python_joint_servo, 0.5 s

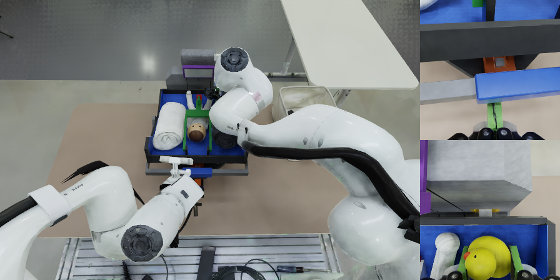R joints 45 15 -15 -100 -14 136 40, 645 -77 198, 46 0 -89, -1 -100 0, 40. L joints -33 -34 -22 -156 34 154 -79, 310 44 185, 65 -18 -73, -13 -98 13, 0. Camera 0 2 897, 55 -3 -83, -2 -100 3
right.servo_j([0.785, 0.254, -0.270, -1.742, -0.248, 2.376, 0.700])
right.gripper.move(0.040)
left.servo_j([-0.577, -0.596, -0.392, -2.731, 0.596, 2.690, -1.375])
left.gripper.move(0.000)

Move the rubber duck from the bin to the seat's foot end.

right.servo_j([0.789, 0.252, -0.272, -1.746, -0.262, 2.382, 0.719])
right.gripper.move(0.055)
